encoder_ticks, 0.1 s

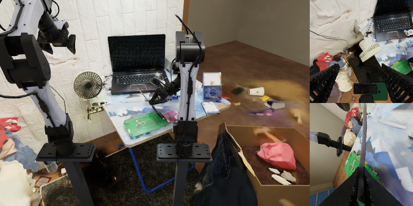R joints -2 113 64 -69 -53 -66, 254 -101 71, -24 81 -53, 65 -27 -71, 11. L joints 11 77 99 -84 6 10, 275 270 317, 47 0 -88, 0 -100 0, 94. Camera -518 -122 625, 81 1 -59, 1 -100 0
2024,3332,2780,1265,1441,1294,11,2178,2923,3177,1089,2112,2161,94

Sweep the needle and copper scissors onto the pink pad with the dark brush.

1970,3377,2845,1179,1513,1189,0,2178,2923,3177,1089,2112,2161,94
